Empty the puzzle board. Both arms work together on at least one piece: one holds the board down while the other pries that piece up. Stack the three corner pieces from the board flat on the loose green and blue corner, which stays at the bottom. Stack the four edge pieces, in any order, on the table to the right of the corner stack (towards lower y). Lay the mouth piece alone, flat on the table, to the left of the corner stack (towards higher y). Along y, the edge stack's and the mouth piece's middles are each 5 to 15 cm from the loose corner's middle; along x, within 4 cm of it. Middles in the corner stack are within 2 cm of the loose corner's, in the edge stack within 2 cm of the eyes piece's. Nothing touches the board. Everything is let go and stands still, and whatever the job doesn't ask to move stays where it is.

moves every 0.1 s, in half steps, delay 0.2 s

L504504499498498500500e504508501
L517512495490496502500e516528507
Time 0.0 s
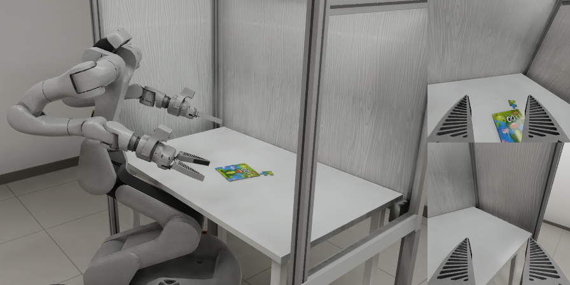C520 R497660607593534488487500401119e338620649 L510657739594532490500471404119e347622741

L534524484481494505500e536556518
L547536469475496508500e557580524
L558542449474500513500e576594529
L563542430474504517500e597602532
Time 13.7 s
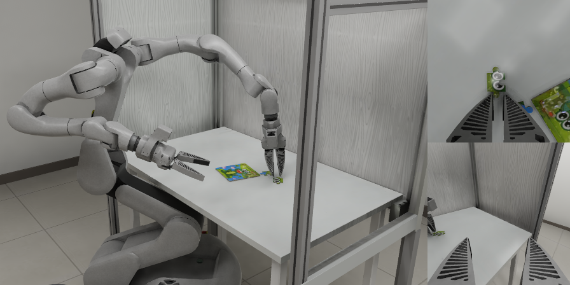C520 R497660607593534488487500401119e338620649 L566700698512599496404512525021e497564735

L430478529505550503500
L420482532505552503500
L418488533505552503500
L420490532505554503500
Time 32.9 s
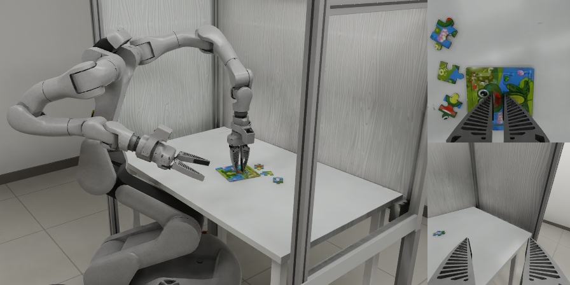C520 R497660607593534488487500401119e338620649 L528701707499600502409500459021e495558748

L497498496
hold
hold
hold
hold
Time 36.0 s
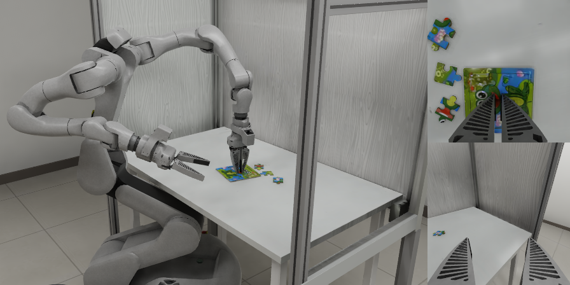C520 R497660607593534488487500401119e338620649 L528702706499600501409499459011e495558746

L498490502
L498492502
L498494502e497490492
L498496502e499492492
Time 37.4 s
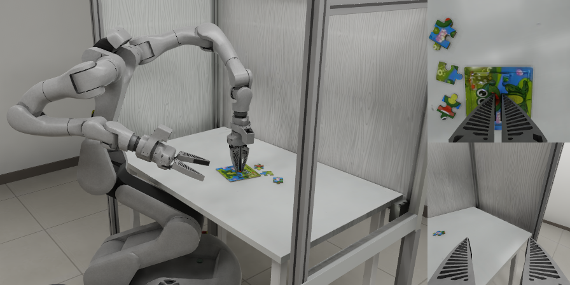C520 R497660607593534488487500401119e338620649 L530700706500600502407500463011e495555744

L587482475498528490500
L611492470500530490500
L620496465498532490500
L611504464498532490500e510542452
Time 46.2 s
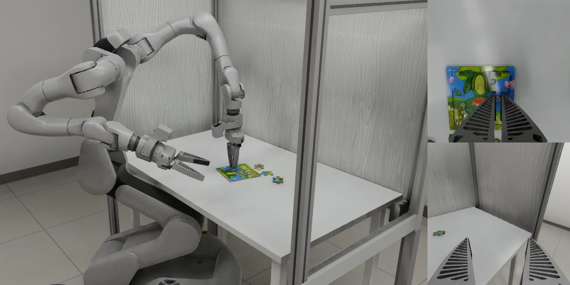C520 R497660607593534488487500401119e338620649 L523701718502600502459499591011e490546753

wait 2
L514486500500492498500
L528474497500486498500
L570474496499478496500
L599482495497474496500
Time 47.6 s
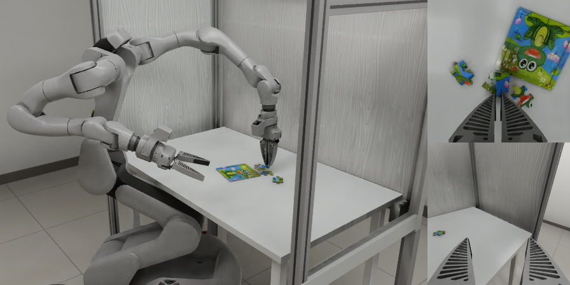C520 R497660607593534488487500401119e338620649 L564698713504600499426504567011e497563742

L504520501500494500500
L502514510
L501506508
L501504506
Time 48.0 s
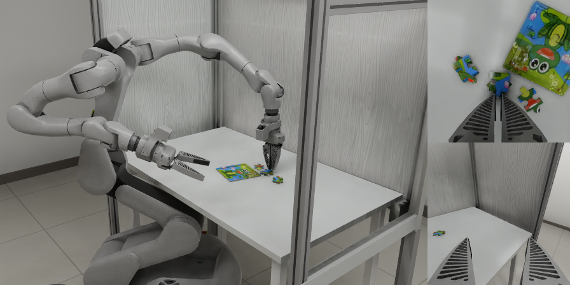C520 R497660607593534488487500401119e338620649 L565701712504600499423504564011e498568740

L501504506
L501504506
L501502504
hold
hold
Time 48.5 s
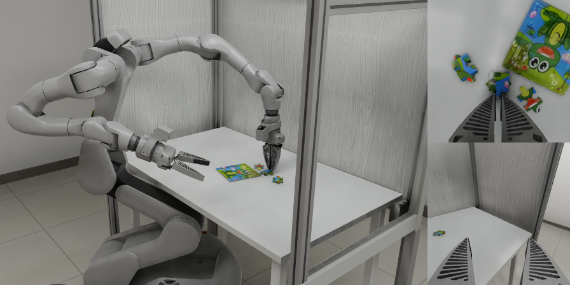C520 R497660607593534488487500401119e338620649 L565701713504600499423504564011e498568740

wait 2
L500498500500500500512
L500496500500500500512
L483482493500510500508
L467466485502518500500
L436468469502526500500
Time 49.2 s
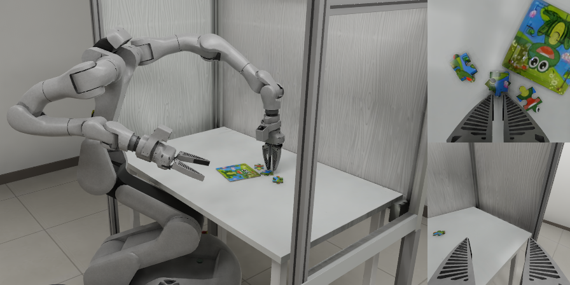C520 R497660607593534488487500401119e338620649 L563701713503600500424503565021e497565741

L409476457502530500500
L392486452500532500500
L392490450500534500500
L412500461502532500500
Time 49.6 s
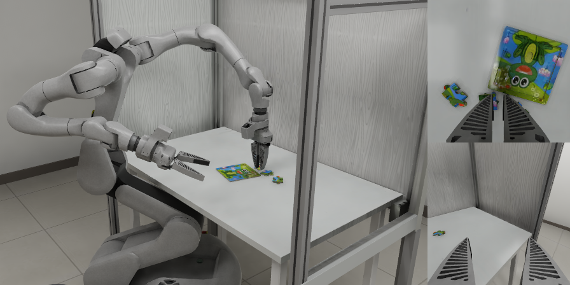C520 R497660607593534488487500401119e338620649 L546697706502600500439501579021e495556744

L434506469502528500500e496490501
L462512482502520500500e502506502
L478518492500514502500
L489514498500508502500
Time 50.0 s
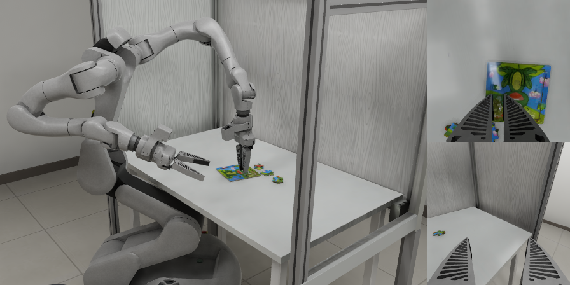C520 R497660607593534488487500401119e338620649 L532698699503600501456500590021e493552744

L493506495
hold
hold
hold
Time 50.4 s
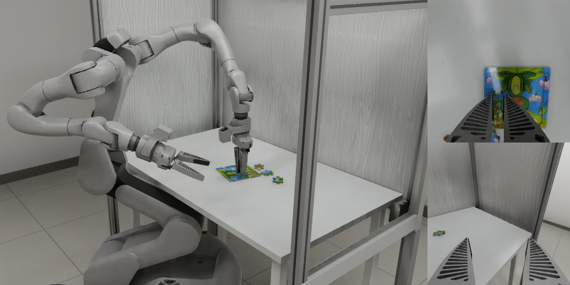C520 R497660607593534488487500401119e338620649 L531700699502600502459500591021e494553744

L500506498
L498510500
L498510500
L498508500
L500508500
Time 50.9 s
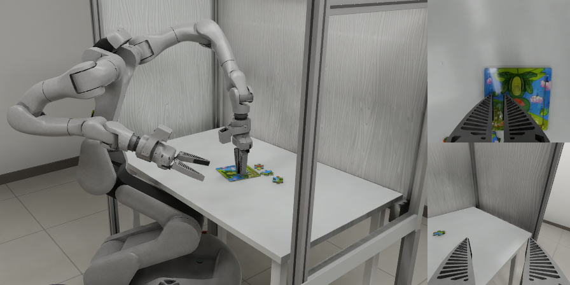C520 R497660607593534488487500401119e338620649 L530701699502600501459500591021e494553743

L502506500
L502504502
L502504502
L502506500
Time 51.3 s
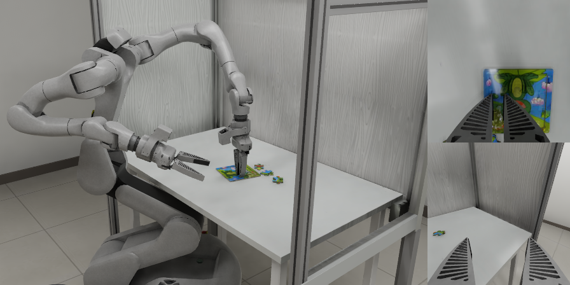C520 R497660607593534488487500401119e338620649 L530702699502600501459500591021e494554743

L502504500
L500504500
hold
hold
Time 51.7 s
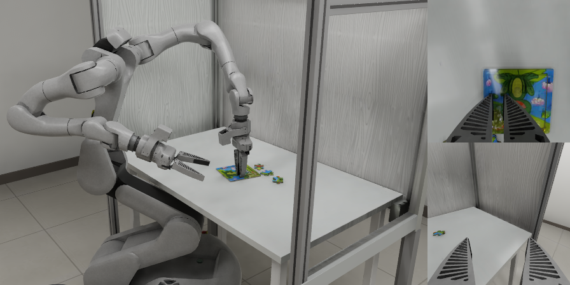C520 R497660607593534488487500401119e338620649 L531703699502600501459500591021e494554743

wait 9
L500504502500500500487
L500504502500500500487
L500498502500500500494
hold
L500496502
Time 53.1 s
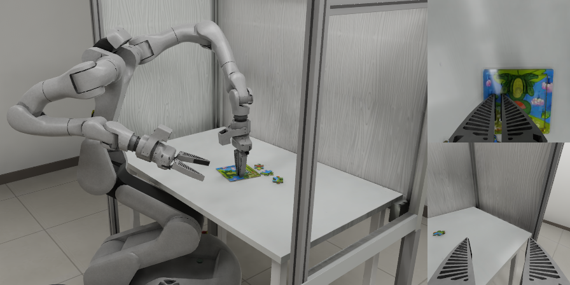C520 R497660607593534488487500401119e338620649 L530703699502600501459500591011e494554743

L500496502
L500494502
L500492500
L500492500
L500492502
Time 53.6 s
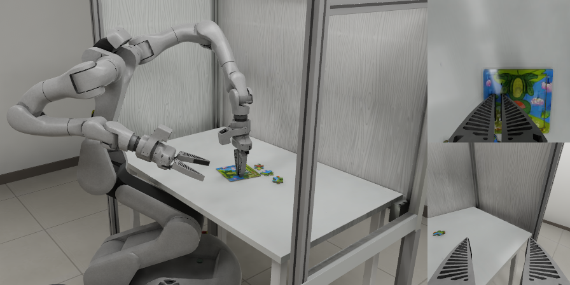C520 R497660607593534488487500401119e338620649 L530702699502600501459500591011e494554743

L500490502
L498490500
L498492498
L498494498
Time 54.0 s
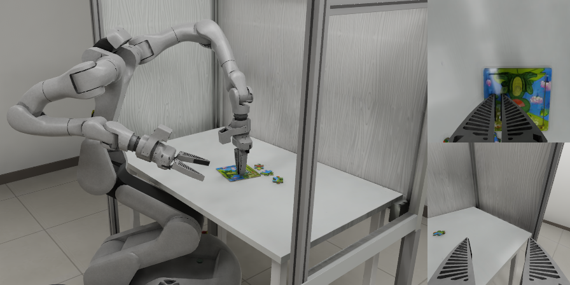C520 R497660607593534488487500401119e338620649 L531701699502600501459500591011e494553743

L498496500
L498496500
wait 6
L517488505500490500500
L533476513500480498500
L579478531497472496500
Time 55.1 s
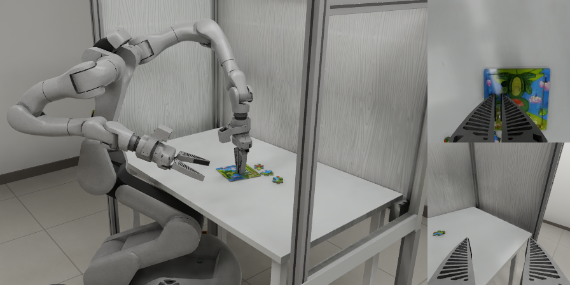C520 R497660607593534488487500401119e338620649 L530700699501600501457499590011e494553744

L609486544497468496500
L618498550498466498500
L615508551498466498500
L591518543498470498500
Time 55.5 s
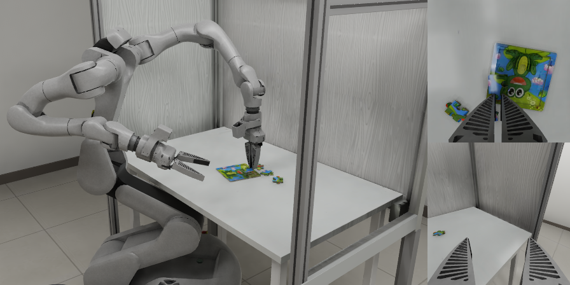C520 R497660607593534488487500401119e338620649 L553695708504600500437503577011e495558745

L566526531498474500500
L536530518500480500500
L516532509500484500500
L505520503500490500500e504522501
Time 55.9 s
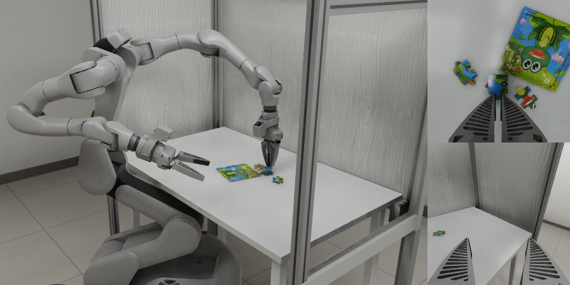C520 R497660607593534488487500401119e338620649 L564698713504600499425504566011e497565743

L504510501
L499508508
L499506508
L501504506
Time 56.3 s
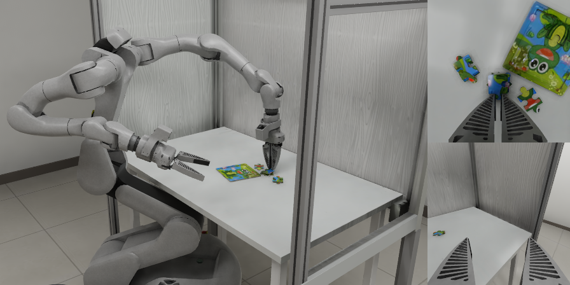C520 R497660607593534488487500401119e338620649 L565701712504600499423504563011e498568743

L501504506
L501502504
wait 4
L500498500500500500511
L500494500500500500511
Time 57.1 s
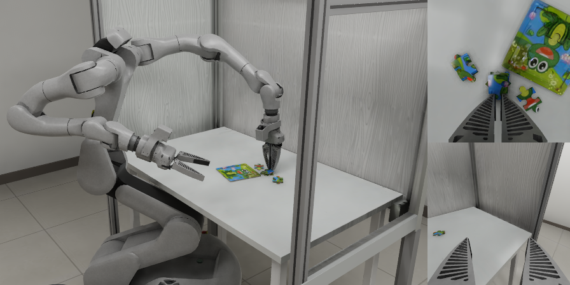C520 R497660607593534488487500401119e338620649 L565701713504600499423504563012e498568743

L485482495500510502508
L474470488500520502500
L440472472499528504500
L414480460499532504500
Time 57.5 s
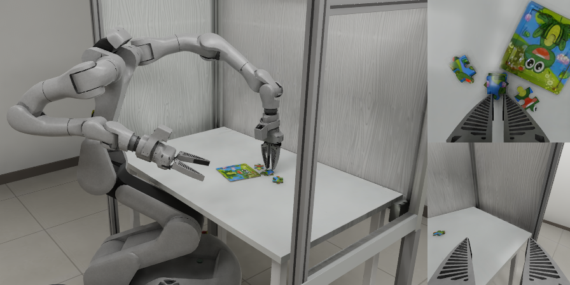C520 R497660607593534488487500401119e338620649 L560698712503600500428502570021e497564745

L400488453499534504500
L401492455498534502500
L422500463498530502500
L442506472498526502500
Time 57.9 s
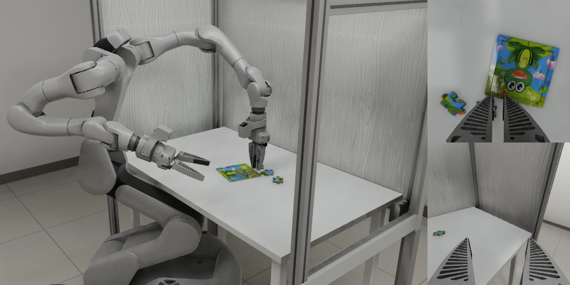C520 R497660607593534488487500401119e338620649 L542697705499600500444500583021e495558747

L466512482498522502500e502508502
L480516487498518502500e504516501
L489512494499508504500
L493504495
